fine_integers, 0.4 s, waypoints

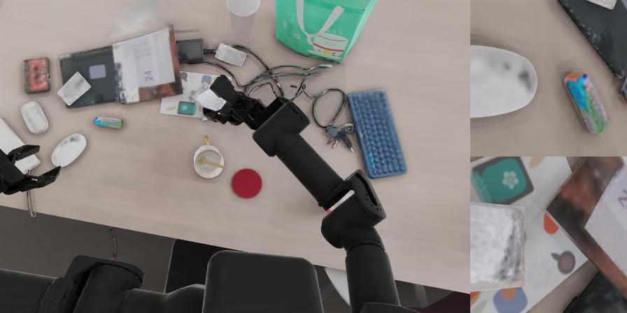R 543 177 39, 30 61 -74, 90 -44 0, 59. L 280 610 52, 62 -37 -69, -52 -85 -1, 86. Camera 154 42 1155, 20 4 -98, 18 -98 0
54313,17699,3904,-22167,-13891,-8665,5898,27973,61033,5166,26103,-7380,11158,8618

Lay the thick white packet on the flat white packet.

54129,17958,3153,-22237,-13902,-8546,8192,31688,58362,2116,26084,-7109,11377,7958
